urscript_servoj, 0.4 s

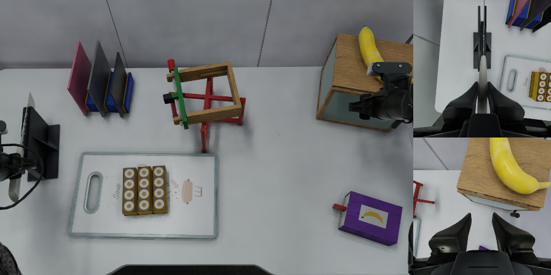R joints -8 104 -84 9 48 -16, 450 -346 191, 45 7 -89, 6 -100 -5, 41. L joints 31 89 -62 -8 53 28, 301 451 157, 24 5 -97, 14 -99 -1, 18. Camera 5 4 999, 41 2 -91, 2 -100 -2
servoj([-0.1337, 1.8210, -1.4607, 0.1639, 0.8465, -0.2833]) # right
rq_move(150) # right
servoj([0.5444, 1.5604, -1.0875, -0.1432, 0.9205, 0.4833]) # left
rq_move(209) # left

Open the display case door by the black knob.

servoj([-0.2567, 1.8013, -1.3597, 0.2164, 0.7535, -0.4197]) # right
rq_move(148) # right
servoj([0.5496, 1.5199, -1.1798, -0.1244, 1.0330, 0.4610]) # left
rq_move(255) # left
